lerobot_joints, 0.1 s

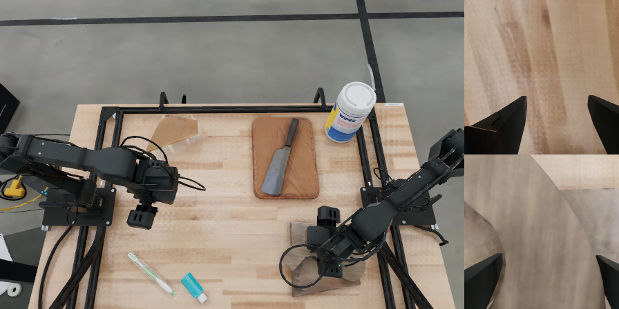R joints 38 82 39 -32 13 41, -127 -228 57, 4 32 -95, 99 -10 0, 72. L joints -4 75 56 -64 1 6, -22 228 139, -3 -12 -99, -98 19 1, 47. Camera -298 1 1024, 43 2 -90, 0 -100 -2
{"right_j1.pos": 38.2, "right_j2.pos": 81.5, "right_j3.pos": 38.9, "right_j4.pos": -31.9, "right_j5.pos": 12.8, "right_j6.pos": 40.9, "right_grip.pos": 90, "left_j1.pos": -4.5, "left_j2.pos": 75.2, "left_j3.pos": 56.2, "left_j4.pos": -63.5, "left_j5.pos": 1.5, "left_j6.pos": 6.3, "left_grip.pos": 59}

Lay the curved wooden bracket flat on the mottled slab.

{"right_j1.pos": 38.3, "right_j2.pos": 82.3, "right_j3.pos": 38.2, "right_j4.pos": -30.8, "right_j5.pos": 12.9, "right_j6.pos": 41.2, "right_grip.pos": 39, "left_j1.pos": -4.5, "left_j2.pos": 75.2, "left_j3.pos": 56.2, "left_j4.pos": -63.5, "left_j5.pos": 1.5, "left_j6.pos": 6.3, "left_grip.pos": 60}
